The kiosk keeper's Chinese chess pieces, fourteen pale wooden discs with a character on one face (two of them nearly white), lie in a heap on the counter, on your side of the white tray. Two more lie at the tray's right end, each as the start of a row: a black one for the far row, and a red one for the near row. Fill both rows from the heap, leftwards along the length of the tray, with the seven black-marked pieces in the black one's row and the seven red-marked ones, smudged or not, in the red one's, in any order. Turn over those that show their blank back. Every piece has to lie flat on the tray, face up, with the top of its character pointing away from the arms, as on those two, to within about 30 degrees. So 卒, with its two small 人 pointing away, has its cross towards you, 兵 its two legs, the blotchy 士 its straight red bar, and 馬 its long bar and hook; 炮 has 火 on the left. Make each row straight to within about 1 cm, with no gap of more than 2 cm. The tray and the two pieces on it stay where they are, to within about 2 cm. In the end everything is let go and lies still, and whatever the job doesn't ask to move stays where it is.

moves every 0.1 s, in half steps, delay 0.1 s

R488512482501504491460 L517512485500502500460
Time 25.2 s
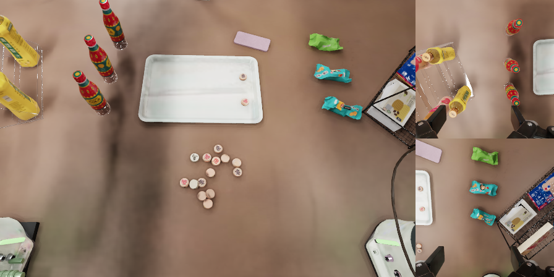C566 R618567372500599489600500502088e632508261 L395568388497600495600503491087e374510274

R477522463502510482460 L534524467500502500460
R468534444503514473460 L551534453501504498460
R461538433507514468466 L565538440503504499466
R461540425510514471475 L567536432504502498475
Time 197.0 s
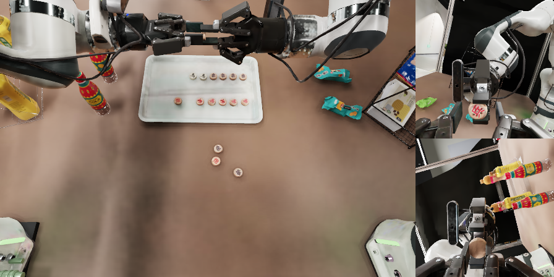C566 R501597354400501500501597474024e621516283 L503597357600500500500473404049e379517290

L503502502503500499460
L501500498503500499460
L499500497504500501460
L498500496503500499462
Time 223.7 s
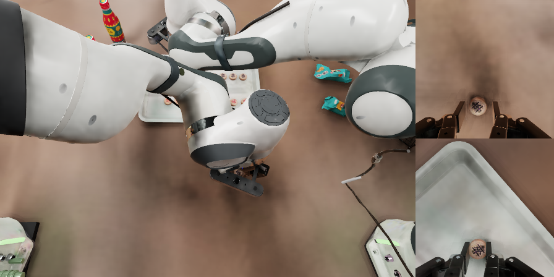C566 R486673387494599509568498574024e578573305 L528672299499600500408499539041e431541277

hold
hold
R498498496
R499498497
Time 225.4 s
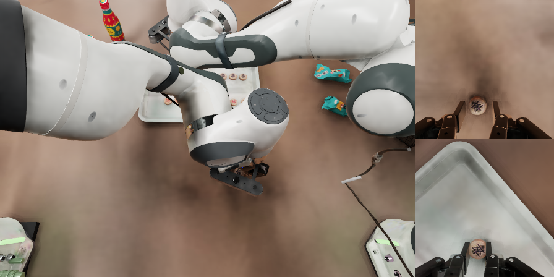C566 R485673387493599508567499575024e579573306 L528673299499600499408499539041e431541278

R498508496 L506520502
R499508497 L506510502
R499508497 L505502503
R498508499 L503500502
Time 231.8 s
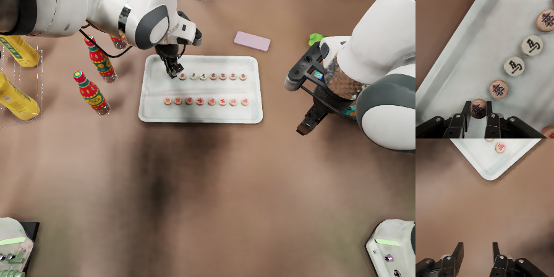C566 R567635317500600501567499574042e631507236 L476673389500600503559503419024e421546299

L499502490491488499490
L497502491491492499490
L497504491491494499490
L498504492494496498490
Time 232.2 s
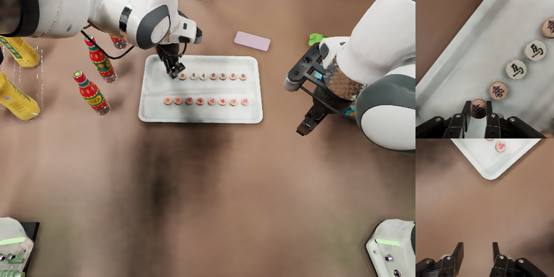C566 R568635317501600501567499574042e631507237 L476673389500600502565502424024e422547299

R496498502 L501502496
R496498502
hold
hold
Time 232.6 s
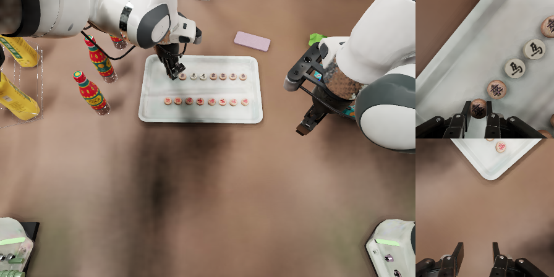C566 R567635317500600501567499574042e631507237 L476673388500600500566500425024e422547299

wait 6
L503504499
L503506499
L503506499
L504506501
L504504501
L504502501
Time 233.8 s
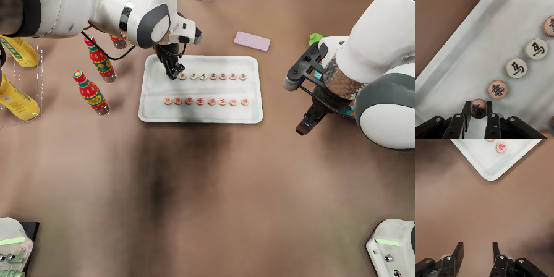C566 R567635317500600501567499574042e631507237 L476673388500600500566500425024e422547299

hold
hold
L503502499500502500517
L502502501500502500517
L500502500500502500517
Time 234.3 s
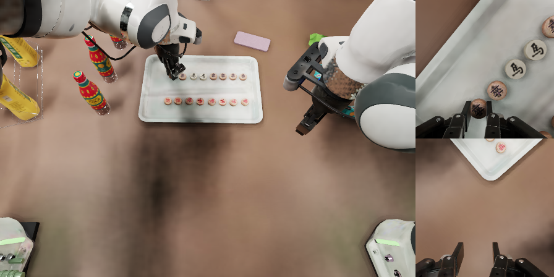C566 R567635317500600501567499574042e631507237 L476674388500600500566500425030e422547299

L499500502500502500511
L498484499497502501500
L497470498494502501500
L486452478488504504500
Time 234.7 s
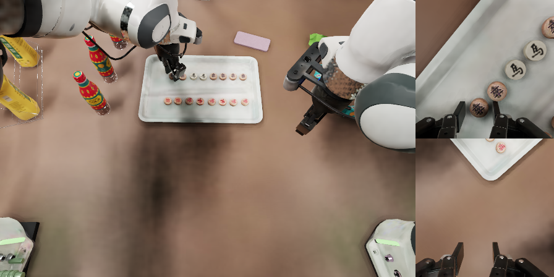C566 R567635317500600501567499574042e631507237 L476673388500600499565499424041e422547299

L474436463482504505500
L464428447481506507500
L457424435478506507500
L448426427480506508500
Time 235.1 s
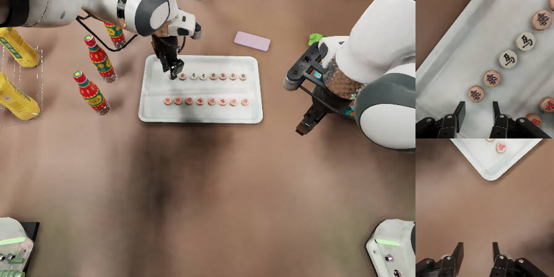C566 R567635317500600501567499574042e631507237 L474666384498599490564494424041e420544299

L441432419483506508500
L436438416486506507500
L432440411486506507500
L433442406488504507500
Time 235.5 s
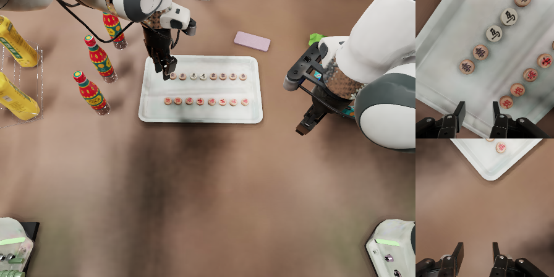C566 R567635317500600501567499574042e631507237 L469658375495598481563488423041e416537296

L432442404491504506500
L434444400494504506500
L433446399497504505500
L432448397
